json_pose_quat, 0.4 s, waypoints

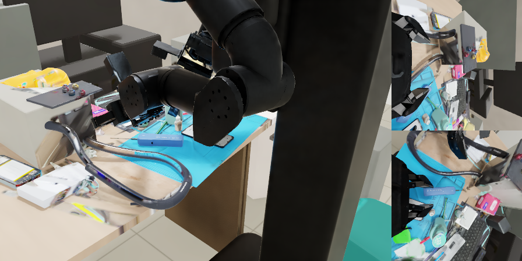R 206 35 113, 34 23 -91, 55 -83 -1, 44. L 246 225 133, 79 -11 -61, -13 -99 0, 107. Camera -537 751 626, 59 -64 -50, -73 -68 0
{"right": {"position": [0.206, 0.035, 0.113], "rotation": [0.063, -0.937, -0.282, -0.199], "gripper": 0.044}, "left": {"position": [0.246, 0.225, 0.133], "rotation": [0.030, 0.895, -0.060, 0.441], "gripper": 0.107}}

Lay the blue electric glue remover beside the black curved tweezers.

{"right": {"position": [0.214, 0.066, 0.052], "rotation": [0.052, -0.934, -0.312, -0.165], "gripper": 0.059}}
